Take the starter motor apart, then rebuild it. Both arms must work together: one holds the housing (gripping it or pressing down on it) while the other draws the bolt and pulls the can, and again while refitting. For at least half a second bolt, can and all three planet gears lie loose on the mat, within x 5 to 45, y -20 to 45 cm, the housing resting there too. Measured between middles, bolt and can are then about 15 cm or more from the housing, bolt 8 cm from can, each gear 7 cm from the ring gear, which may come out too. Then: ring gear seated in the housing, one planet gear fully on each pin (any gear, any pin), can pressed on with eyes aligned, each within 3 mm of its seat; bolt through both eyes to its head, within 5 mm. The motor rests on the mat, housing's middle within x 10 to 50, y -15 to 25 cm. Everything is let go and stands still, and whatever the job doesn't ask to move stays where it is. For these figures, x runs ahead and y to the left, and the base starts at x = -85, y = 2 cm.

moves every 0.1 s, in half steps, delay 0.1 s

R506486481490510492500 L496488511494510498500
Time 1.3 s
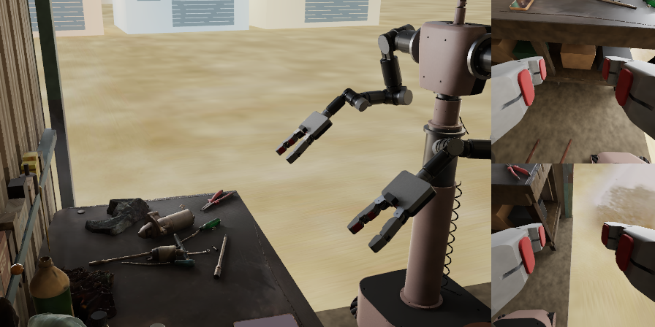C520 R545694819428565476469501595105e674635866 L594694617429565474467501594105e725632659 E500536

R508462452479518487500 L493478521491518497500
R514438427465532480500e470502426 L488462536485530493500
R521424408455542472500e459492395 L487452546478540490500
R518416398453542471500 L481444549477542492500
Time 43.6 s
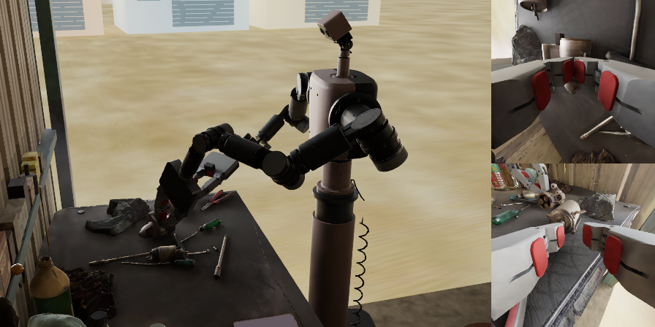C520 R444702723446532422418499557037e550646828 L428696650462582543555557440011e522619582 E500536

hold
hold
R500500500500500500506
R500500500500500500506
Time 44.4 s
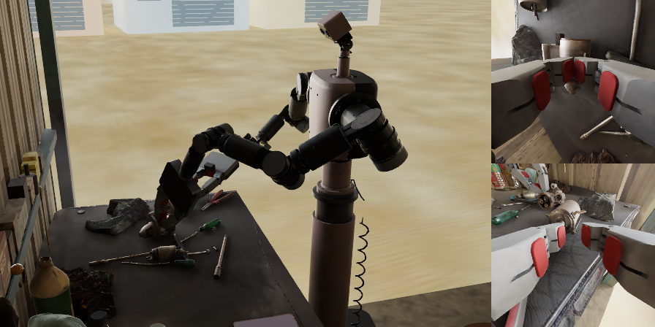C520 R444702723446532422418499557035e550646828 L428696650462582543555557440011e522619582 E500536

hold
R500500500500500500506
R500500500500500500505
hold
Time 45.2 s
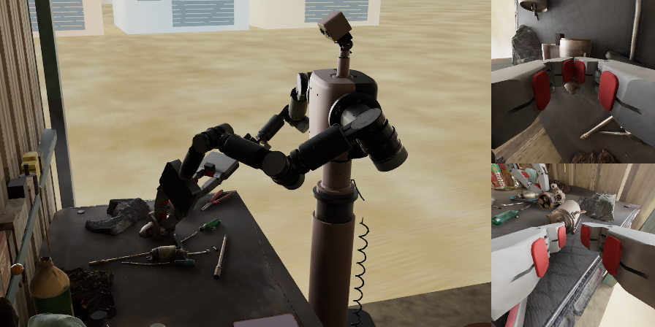C520 R444702723446532422418499557035e550646828 L428696650462582543555557440011e522619582 E500536

hold
hold
hold
R495502493500500500495
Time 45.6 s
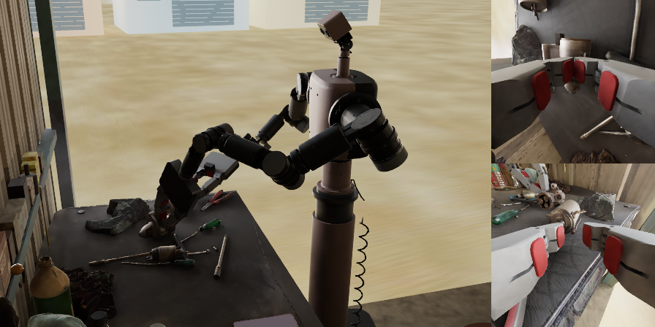C520 R444702723446532422418499557038e550646828 L428696650462582543555557440011e522619582 E500536

R491504487
R489502485500500502496
R489502485
R489504483
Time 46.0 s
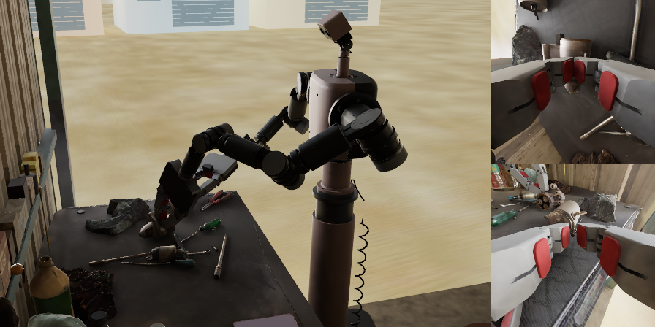C520 R442702721446531422418499557021e549647826 L428696650462582543555557439011e522619582 E500536

R489504483500498500500
R495502492500498500487
R498500498500500500485
hold
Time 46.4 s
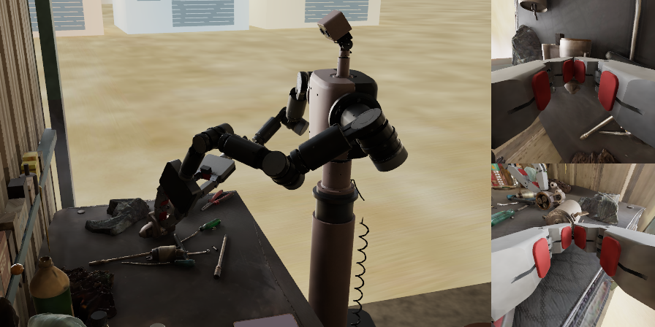C520 R441703718446532422417498556007e546648824 L428696650462582543555557440011e522619582 E500536

R500500500500500500506
R500500500500500500505
R500500500500500500505
hold
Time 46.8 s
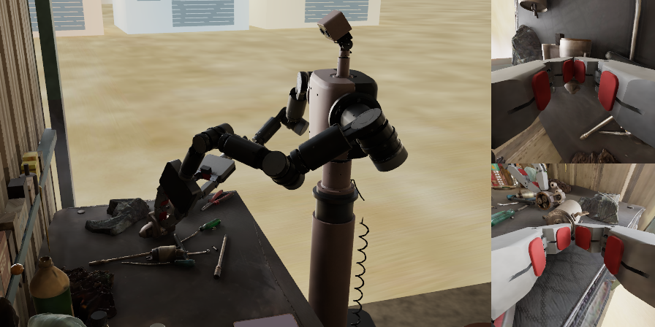C520 R441703718446532422417499556007e546648824 L428696650462582543555557440011e522619582 E500536

R506500505500500500505
R511500509500500500505
R517502514
R519500516500500500505
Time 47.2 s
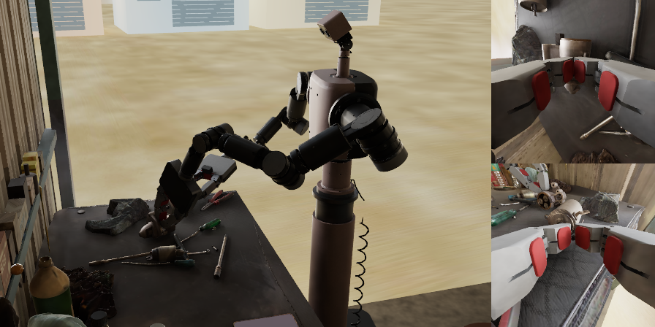C520 R442703719447532422417499556007e547648825 L428696650462582543555557440011e522619582 E500536

R524498520500500500505
R530498525500500500505
R532500529500500500506
R532500529502500500506
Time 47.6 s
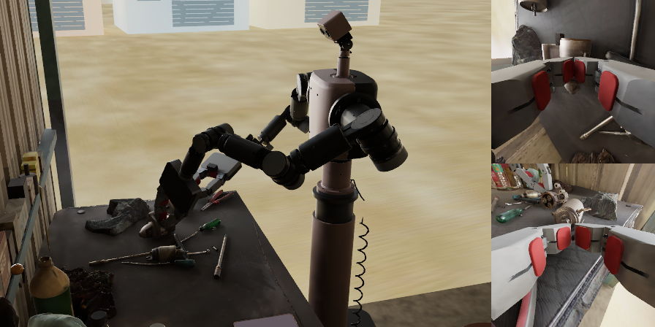C520 R447703723447531422417499556006e552647828 L428696650462582543555557440011e522619582 E500536

R532500529502500500506
R532498529
R532498529
R532498529500500498505
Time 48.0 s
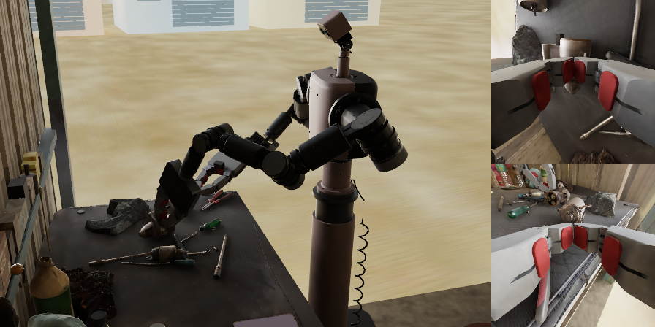C520 R455702730447532422417499556007e560644833 L428696650462582543555557440011e522619582 E500536

R530500527
R528500527
R520500520
R513502511
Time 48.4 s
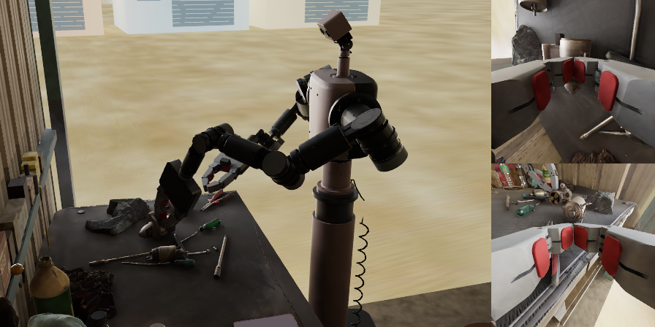C520 R460701735447532422417499556007e565641836 L428696650462582543555557440011e522619582 E500536

R506500505
hold
hold
hold
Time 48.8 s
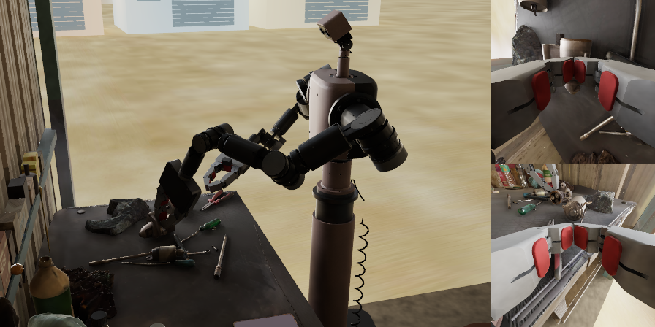C520 R462701736447532422417499556007e568641836 L428696650462582543555557440011e522619582 E500536

hold
R498502498500508500512
R496502498500516500512
R499498494498518500512
R499498494498518500513
R496500496498518500512
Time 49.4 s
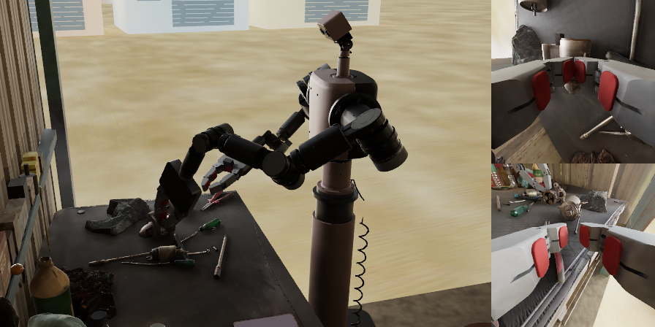C520 R461701736439532428424499565024e576645833 L428696650462582543555557440011e522619582 E500536

R496500496498518500514
R498498496498510502500
hold
R500500502500502500505
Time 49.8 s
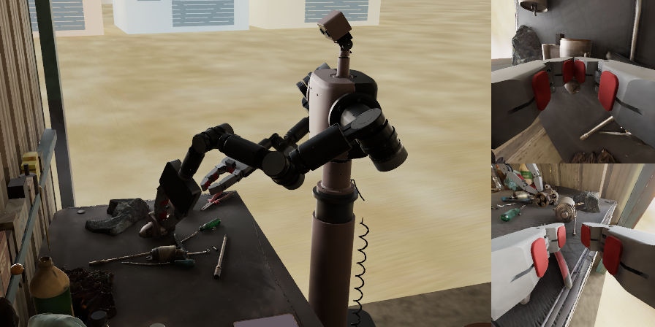C520 R461701735432531434430500572033e584651827 L428696650462582543555557440011e522619582 E500536

R500500502500500500506
R500500500500500500505
hold
hold
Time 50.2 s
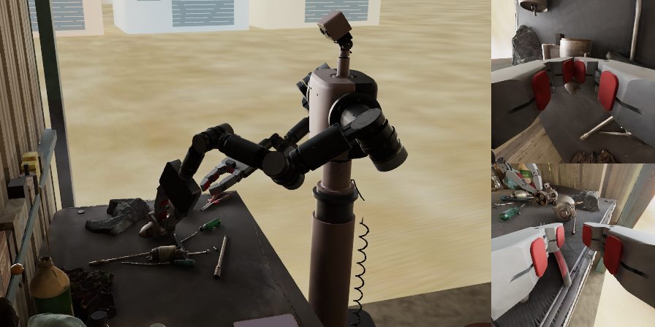C520 R461701735431531434431499572039e584651826 L428696650462582543555557440011e522619582 E500536

hold
hold
hold
hold
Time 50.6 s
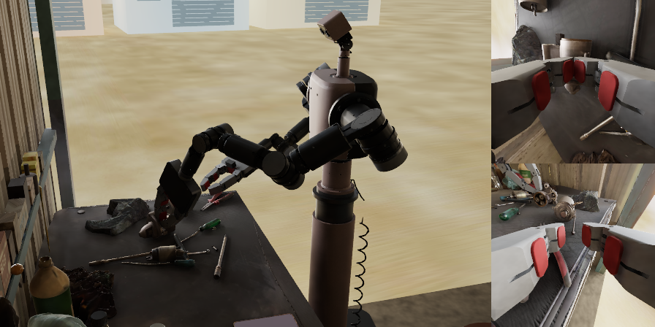C520 R461701735431531434431499572036e584651826 L428696650462582543555557440011e522619582 E500536

hold
R500500500500500500505
R500500500500500500506
R500500500500500500505
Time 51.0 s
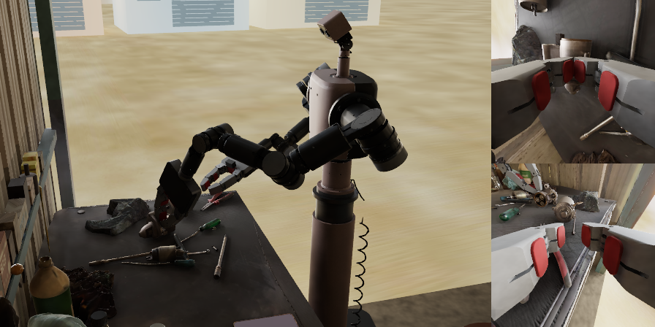C520 R461701735431531434431499572036e584651826 L428696650462582543555557440011e522619582 E500536

hold
hold
hold
hold
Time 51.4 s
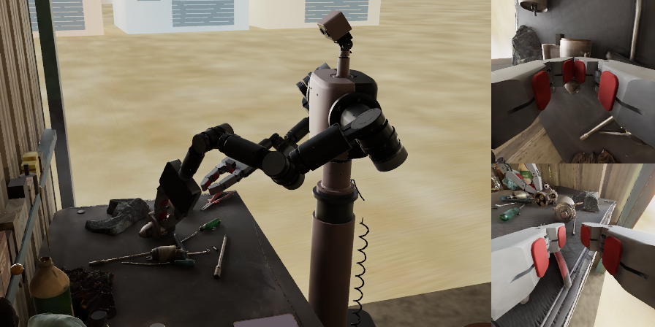C520 R461701735431531434431499572032e584651826 L428696650462582543555557440011e522619582 E500536

R500500500500500500507
R500502500500500500505
hold
hold
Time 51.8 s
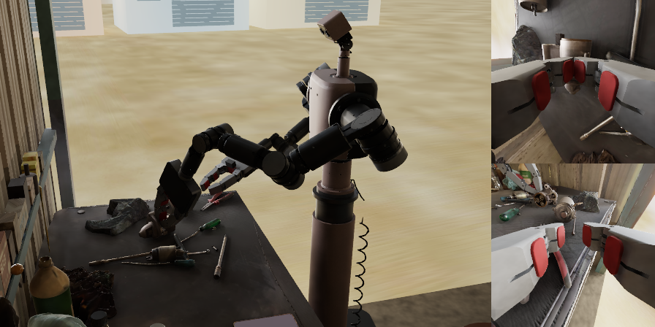C520 R461701735431531434431499572036e584651826 L428696650462582543555557440011e522619582 E500536

hold
R500500500500500500505
R500500500500500500506
hold
